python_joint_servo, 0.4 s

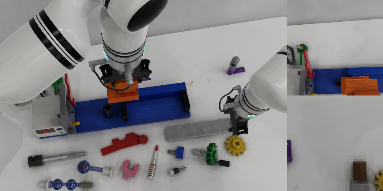R joints 37 113 78 81 25 -94 -58, 373 -196 76, 18 -5 -98, -98 -2 -18, 38. L joints -85 -99 -67 -67 124 -101 -60, 424 42 246, 25 0 -97, 1 -100 0, 44. Camera 110 55 785, 45 -7 -89, -15 -99 0
right.servo_j([0.648, 1.966, 1.368, 1.413, 0.432, -1.648, -1.011])
right.gripper.move(0.038)
left.servo_j([-1.477, -1.734, -1.166, -1.166, 2.160, -1.770, -1.055])
left.gripper.move(0.044)

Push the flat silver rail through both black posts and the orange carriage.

right.servo_j([0.602, 1.934, 1.372, 1.376, 0.446, -1.581, -1.071])
right.gripper.move(0.037)
left.gripper.move(0.000)
